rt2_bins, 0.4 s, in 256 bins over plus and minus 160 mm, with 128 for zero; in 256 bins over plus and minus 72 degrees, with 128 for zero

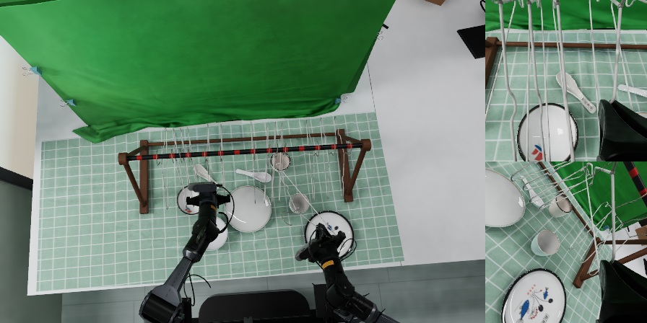R 247 -207 274, 83 2 -56, 46 -59 66, 2. L 420 140 165, 70 -1 -71, -1 -100 1, 2. Camera 165 41 1524, 24 -2 -97, -7 -100 0

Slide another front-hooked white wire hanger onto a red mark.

0 113 171 111 137 141 172 255 128 128 128 128 128 128 255
